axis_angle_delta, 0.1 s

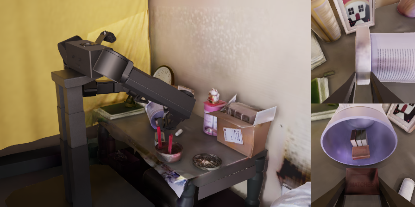R 459 36 57, 38 78 -51, 90 -44 -1, 47. L 506 286 125, 70 -32 -64, -42 -91 0, 24. Camera -668 -1435 870, 55 76 -34, 81 -59 0

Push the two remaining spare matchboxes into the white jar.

right position: -0.4 0.3 -0.6; rotation: -0.55 0.13 0.82 1.0; gripper: 4.4
left position: 0.0 0.0 0.0; rotation: -0.35 -0.79 -0.50 0.1; gripper: 0.0
